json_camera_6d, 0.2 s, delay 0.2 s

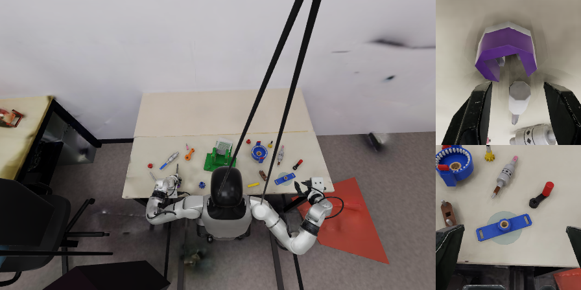R 416 181 935, -7 -43 90, 100 -8 4, 82. L -247 206 1157, 0 7 100, -100 4 0, 40. Camera 1119, -1 -49 -87
{"right": {"position": [0.416, 0.181, 0.935], "rotation": [-0.060, -0.901, -0.430, 0.996, -0.084, 0.038], "gripper": 0.082}, "left": {"position": [-0.247, 0.206, 1.157], "rotation": [0.039, 0.997, -0.072, -0.999, 0.039, -0.001], "gripper": 0.040}}

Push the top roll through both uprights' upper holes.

{"right": {"position": [0.415, 0.181, 0.935], "rotation": [-0.060, -0.901, -0.429, 0.996, -0.085, 0.038], "gripper": 0.082}, "left": {"position": [-0.247, 0.202, 1.148], "rotation": [0.033, 0.997, -0.064, -0.999, 0.033, -0.002], "gripper": 0.041}}
